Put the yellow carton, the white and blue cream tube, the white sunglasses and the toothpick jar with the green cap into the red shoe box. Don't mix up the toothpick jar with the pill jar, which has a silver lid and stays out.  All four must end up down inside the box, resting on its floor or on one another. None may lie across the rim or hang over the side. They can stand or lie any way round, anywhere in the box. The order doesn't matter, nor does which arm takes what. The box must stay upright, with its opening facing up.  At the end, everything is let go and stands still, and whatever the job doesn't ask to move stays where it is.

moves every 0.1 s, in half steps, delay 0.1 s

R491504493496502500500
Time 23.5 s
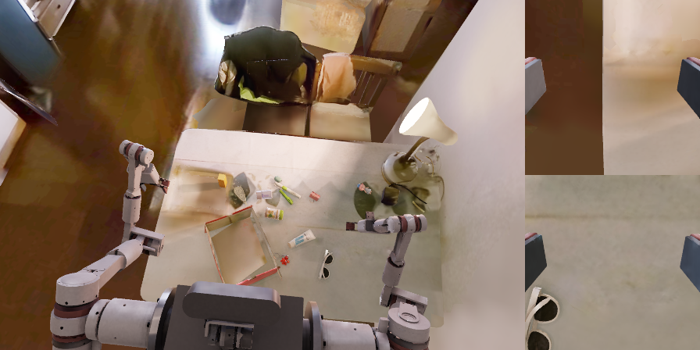C563 R598785338503597526600500491079e613780275 L396783375499600499600501493078e388769322

R479504492496504502500
R462510483494508503493
R451514474490512503493
R437520466488514505487
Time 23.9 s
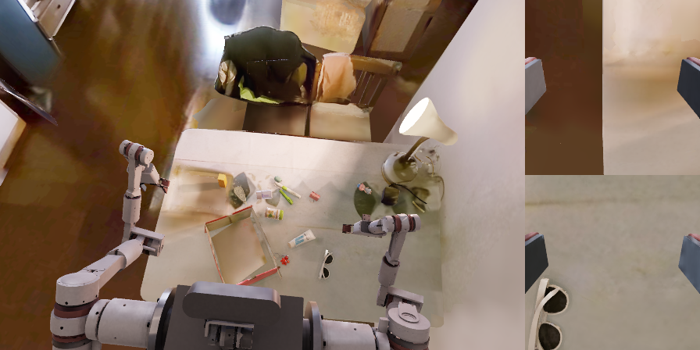C563 R593788334503598520599500485075e609781275 L396783375499600499600501493078e388769322

R424526459488516505491
R422528457487514507487
R424526459485514507491e449514491
R439520466486514505490e459510494
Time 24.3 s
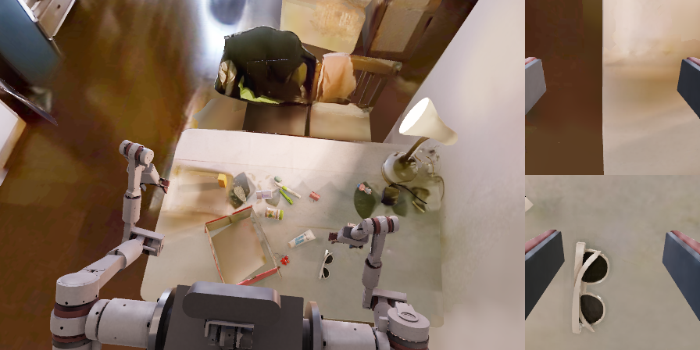C563 R577795323501600507596501471057e597785274 L396783375499600499600501493078e388769322

R451516474490510503495
R464510483494506503500
R475504490496504504500
R488500499
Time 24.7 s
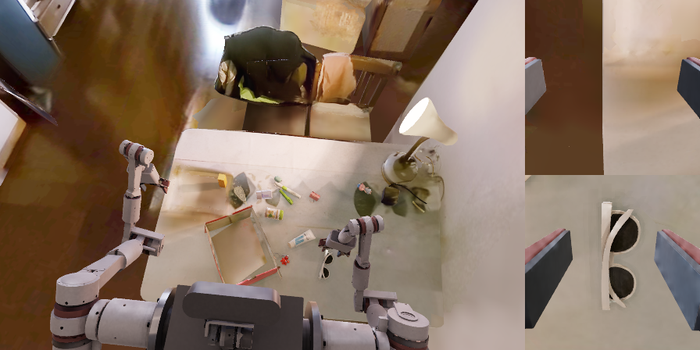C563 R569798318500600500594500466053e591787272 L396783375499600499600501493078e388769322

R494498505
R496496504
R496496504
R496496504
R494496505
R494496505
R496496504
R497496506
R496496504
R496496504
R496496504
R496496504
R496498504
R496496504
R496496504
R497496506
R496496504
R496496504
R496496504
R496496504
R496496504
R496498504
hold
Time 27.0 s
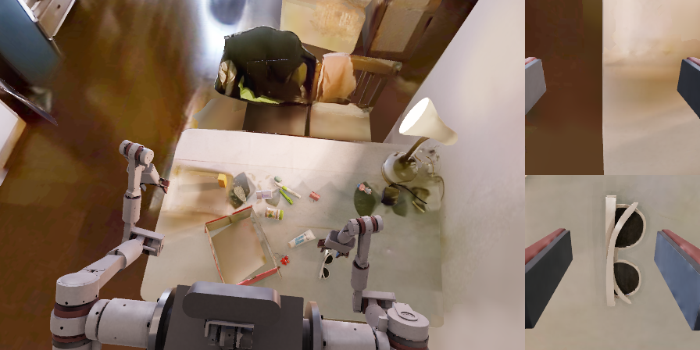C563 R569798318499600499594501465053e590787271 L396783375499600499600501493078e388769322

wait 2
R497512492
R496524482498500498500
R495538472494500499500
R493546467494502499500
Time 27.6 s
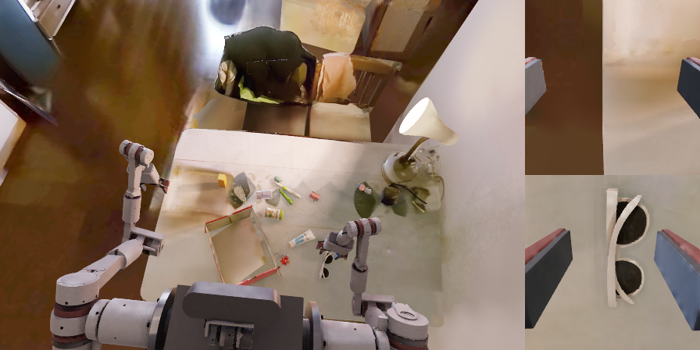C563 R567802315499600498594501465053e590789266 L396783375499600499600501493078e388769322

R493542469
R494536474
R497526484
R499520494e516502482
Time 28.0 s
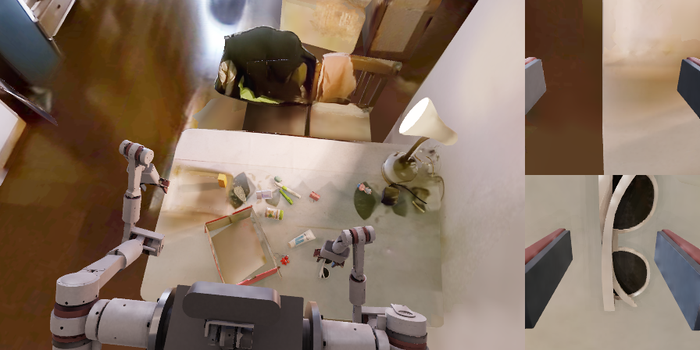C563 R566810310500600496593499464053e590791258 L396783375499600499600501493078e388769322

R500510500500500500460e515500493
R502502500500498500460
R500500500500500500470
R500500500500500500489
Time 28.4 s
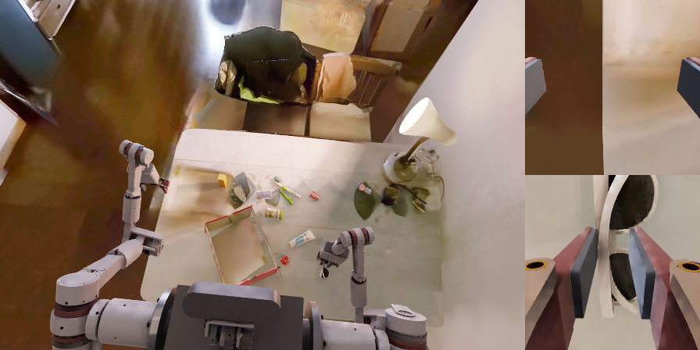C563 R566811310500600497593499464019e592791256 L396783375499600499600501493078e388769322

R500500500500500500491
R500500500500500500491
R500500500500500500491
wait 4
R500486500
R498472500
R495452511
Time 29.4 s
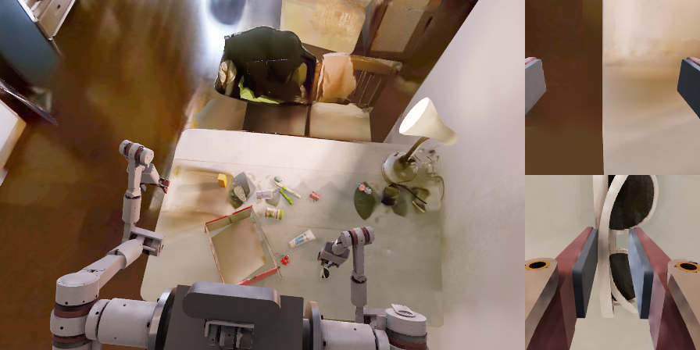C563 R567809310500600496594498465019e591790260 L396783375499600499600501493078e388769322

R494438517504500502490
R484442540508500503490
R475452559510500503490
R479464550512500503490
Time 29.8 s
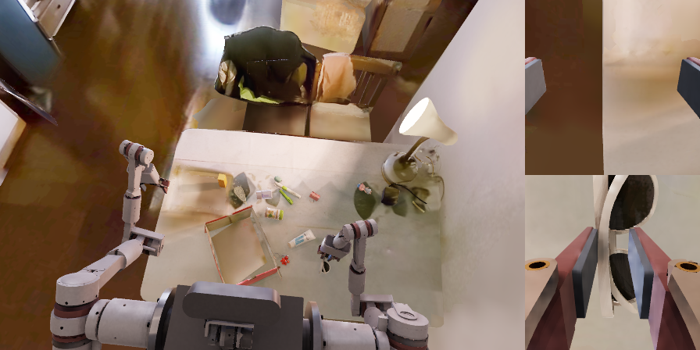C563 R564797317498600501593502464020e588787271 L396783375499600499600501493078e388769322

R484474540514500503490e503490528
R490488519508500501490e507494513
R498496504
hold
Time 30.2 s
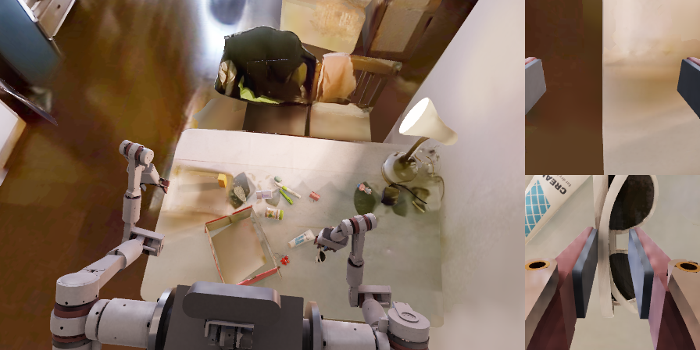C563 R561794322497600507593505464020e587785277 L396783375499600499600501493078e388769322

hold
R492494505502496500490
R485488511504494500490
R470478521508490499490
R458470526510486497490
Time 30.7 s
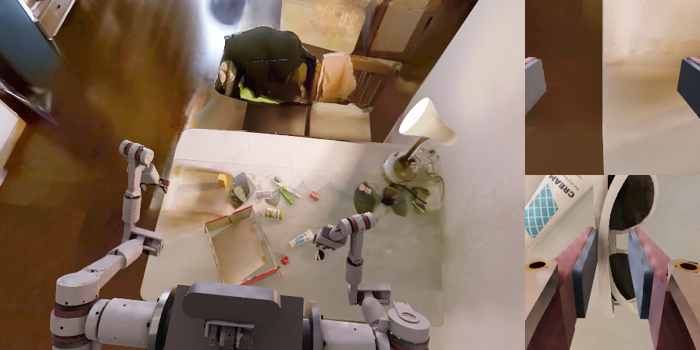C563 R558791325497599510595506469020e585784280 L396783375499600499600501493078e388769322

R443460535514482497490
R432454542518478498490
R416452548520474498490
R402454553522472496490e461466558
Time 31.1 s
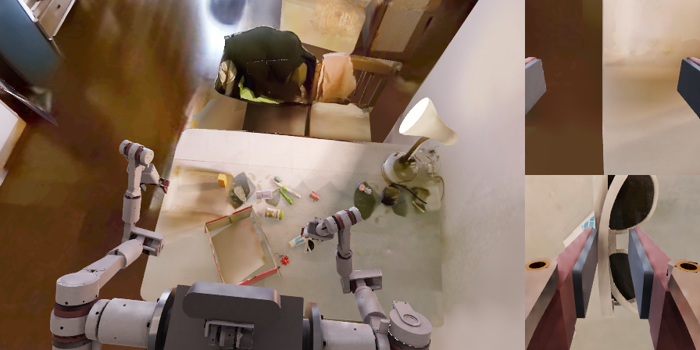C563 R543782333497598522599507485020e577778291 L396783375499600499600501493078e388769322

R394464550505472489490e445448573
R392474548486472481490
R385482543478470478490
R383492535474470474490
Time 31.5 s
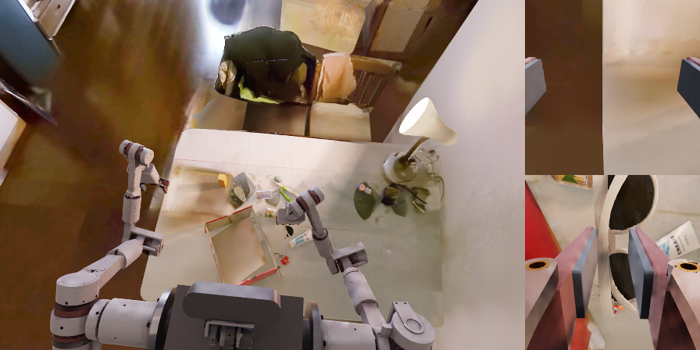C563 R520777344504599515600495507020e562766305 L396783375499600499600501493078e388769322

R381496511480470476490
R378494487486470481490
R402518461491470485490
R426542441497472488490
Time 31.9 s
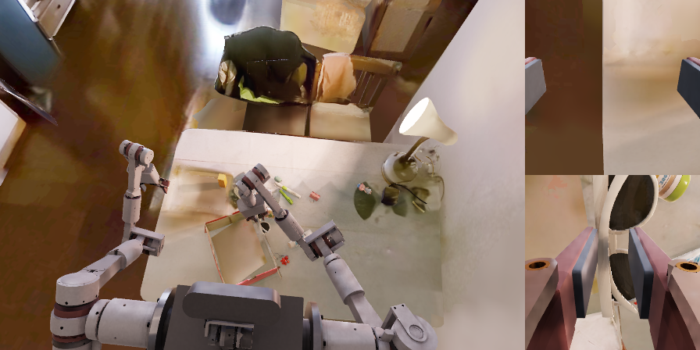C563 R495778342517598506593482531020e545755310 L396783375499600499600501493078e388769322

R454568454499484494490
R476586474e512536473
R493588487e524534482
R502582496
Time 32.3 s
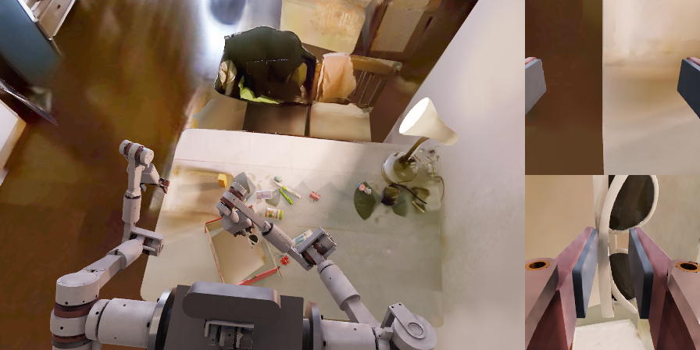C563 R489794336519598507591480537020e542760304 L396783375499600499600501493078e388769322

R502564496
R502548496
R500536500
R500526500e515502507
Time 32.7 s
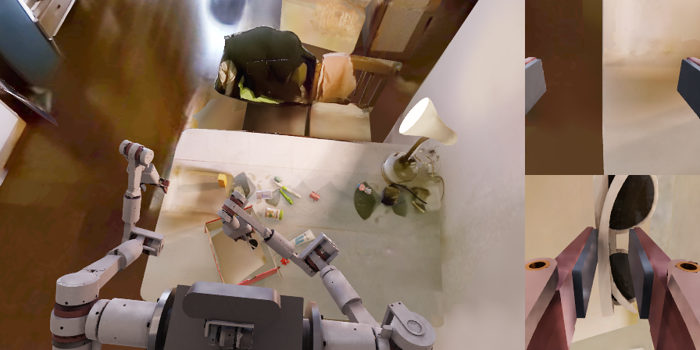C563 R488806335519598507591480538020e545765301 L396783375499600499600501493078e388769322

R500518498e515498513
R504512502
R502504500
hold
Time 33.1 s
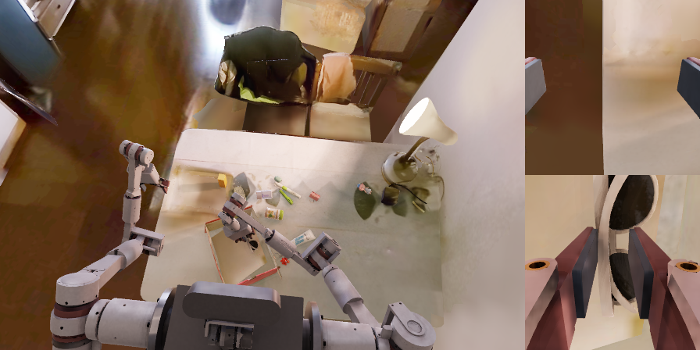C563 R489808335519598507591480537020e547765302 L396783375499600499600501493078e388769322

hold
hold
R500500500500500500514
R500498500500500500513
R500498500500500500510
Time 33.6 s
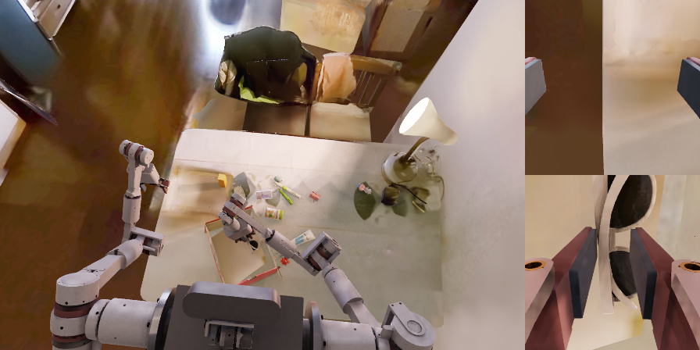C563 R489808335519598507591480537030e547765302 L396783375499600499600501493078e388769322

hold
hold
hold
R500488500
R498478500
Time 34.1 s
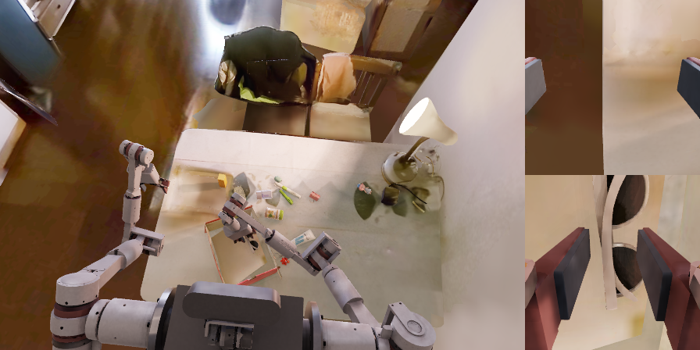C563 R489808335520598507590479537030e547764302 L396783375499600499600501493078e388769322

R498460502
R500444502
R502424502501518508500
R506410501503538516500
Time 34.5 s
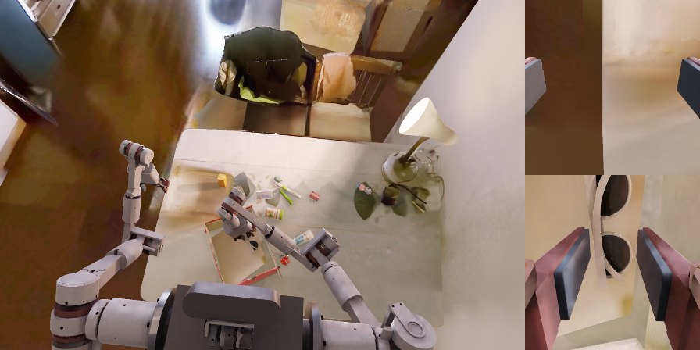C563 R490796335518598505593481531030e546761305 L396783375499600499600501493078e388769322

R532412503510548517500e516490517
R558418503511554515500e528498516
R583442504518556522509
R597466503527556530509
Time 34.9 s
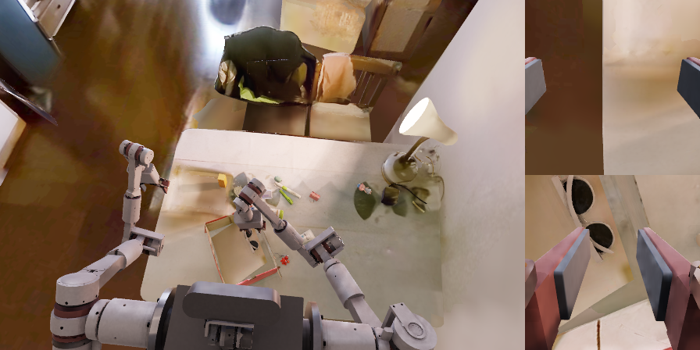C563 R501778335506599511599495490034e551762305 L396783375499600499600501493078e388769322

R609490502521556526513
R610504500514554525509
R610522500504554518513e579548459
R608540498493556513509e570542457
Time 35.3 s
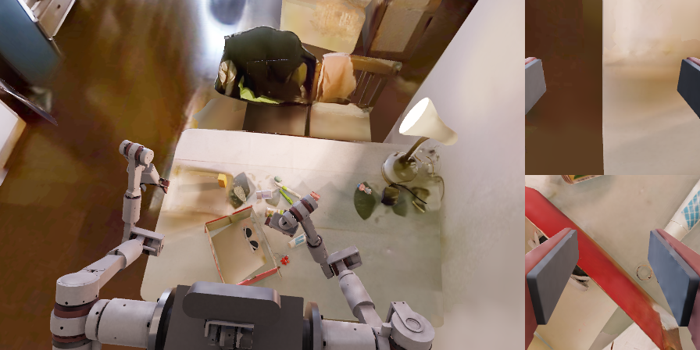C563 R524779335496598522585514450048e566773297 L396783375499600499600501493078e388769322

R592558497482554506506
R578572495472552501500
R554570495474544500500
R538566496480538500500
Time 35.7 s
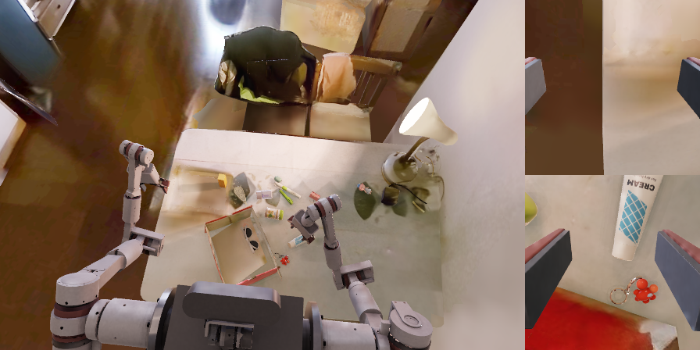C563 R541792335499600507558506419053e574780289 L396783375499600499600501493078e388769322

R524552496486530499500
R514540497490522501500
R506522497494510501500
R502506498
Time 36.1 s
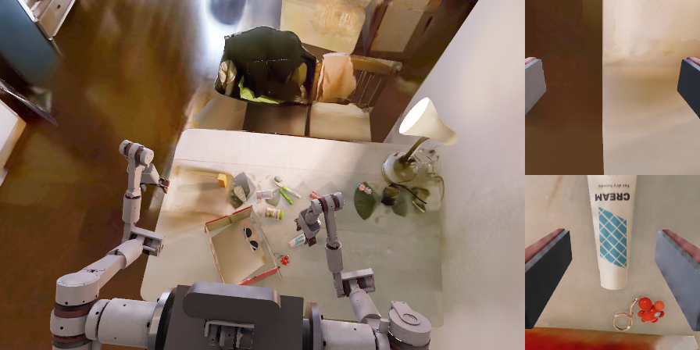C563 R544801334500600498544499410053e575782284 L396783375499600499600501493078e388769322

hold
hold
R496512500502498500500
R492526499502496500500
R489536495
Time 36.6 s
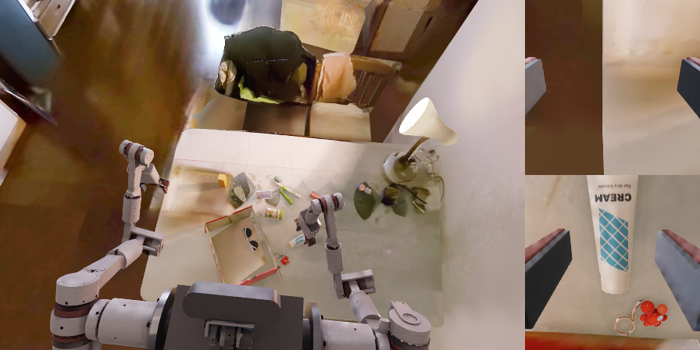C563 R543803335500600500545500411053e575783282 L396783375499600499600501493078e388769322

R489542495
R491536495
R495530494
R500522496
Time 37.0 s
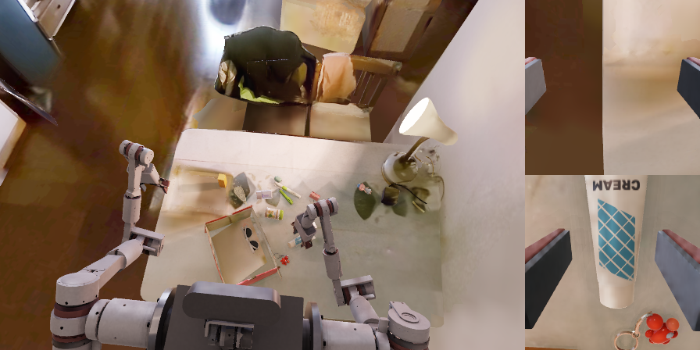C563 R541811334500600500546500411053e575786278 L396783375499600499600501493078e388769322

R502518498
R500510500500498500466
R500502498500498500466
R500500500500500500477
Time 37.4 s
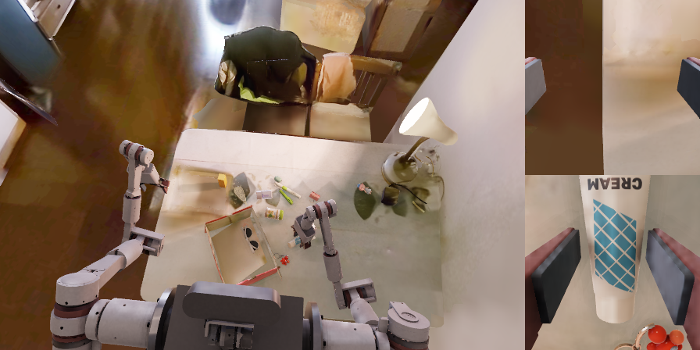C563 R542813334500600500546500411028e576786276 L396783375499600499600501493078e388769322

R500500500500500500492
R500500500500500500492
R500500500500500500491
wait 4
R500486500
R500470500
R500450504
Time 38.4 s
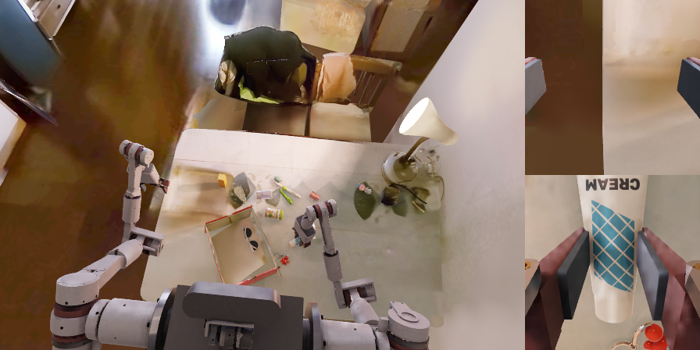C563 R542811333501600499546499411028e575785278 L396783375499600499600501493078e388769322

R499436508
R498432522
R497430534
R495446535
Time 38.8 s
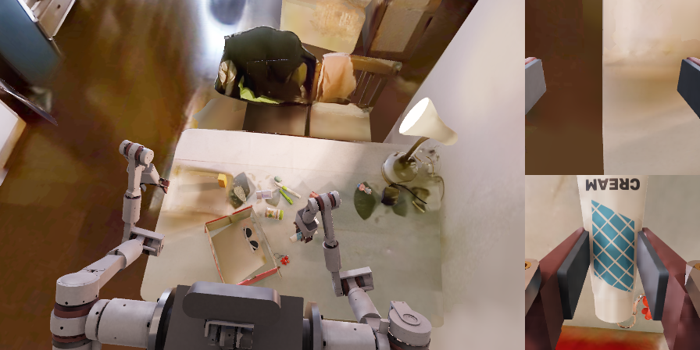C563 R542796337501600499546499411028e573780288 L396783375499600499600501493078e388769322

R495462531
R499480514
R500494504
hold
